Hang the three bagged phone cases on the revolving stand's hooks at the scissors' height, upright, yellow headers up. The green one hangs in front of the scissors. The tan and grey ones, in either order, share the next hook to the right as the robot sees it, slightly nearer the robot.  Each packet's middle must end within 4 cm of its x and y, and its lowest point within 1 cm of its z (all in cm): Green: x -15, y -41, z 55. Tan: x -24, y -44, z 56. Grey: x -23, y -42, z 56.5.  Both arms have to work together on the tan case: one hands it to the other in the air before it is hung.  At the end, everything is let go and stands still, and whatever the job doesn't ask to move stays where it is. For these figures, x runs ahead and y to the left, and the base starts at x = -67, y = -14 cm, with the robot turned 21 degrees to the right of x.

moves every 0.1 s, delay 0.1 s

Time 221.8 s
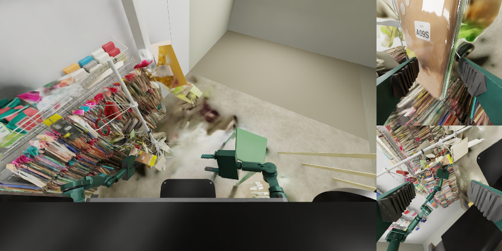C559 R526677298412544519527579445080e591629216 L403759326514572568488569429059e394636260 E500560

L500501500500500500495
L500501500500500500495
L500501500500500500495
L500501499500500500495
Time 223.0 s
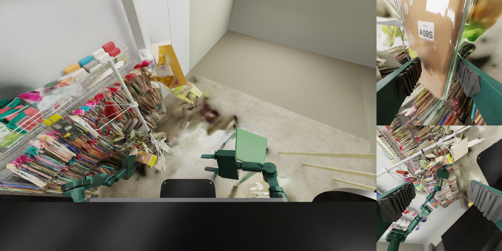C559 R526677298412544519527579445080e591629216 L403758327514572568489570429052e395636261 E500560

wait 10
L499502497
L498502494
L498502494
L498502493
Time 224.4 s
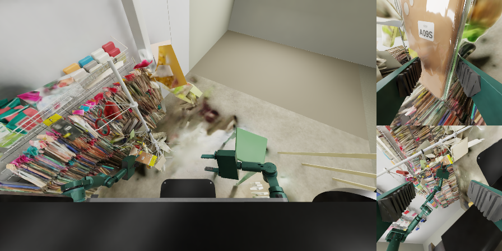C559 R526677298412544519527579445080e591629216 L403758327514572569489570429052e395636260 E500560

L498502495
L498503494
L498502494
L498502495
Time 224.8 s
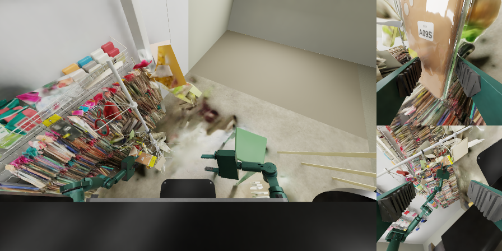C559 R526677298412544519527579445080e591629216 L402758325514571569490570429052e394636259 E500560

L499502496
L499502498
L499502498
L499502498
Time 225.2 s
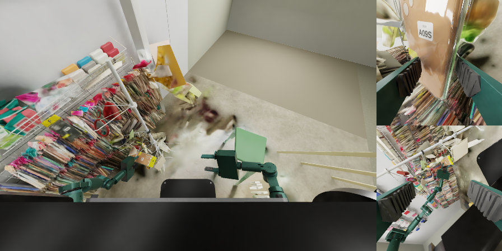C559 R526677298412544519527579445080e591629216 L402759324513571569490570429052e393636258 E500560

L499502498
L500502498
L499502498
L499502498
L500502498
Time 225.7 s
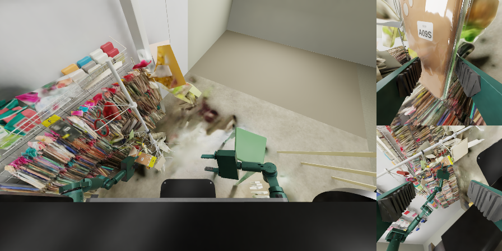C559 R526677298412544519527579445080e591629216 L402759324514571569489570429052e394636259 E500560

L500502498
L499502498
L499502498
L500502498
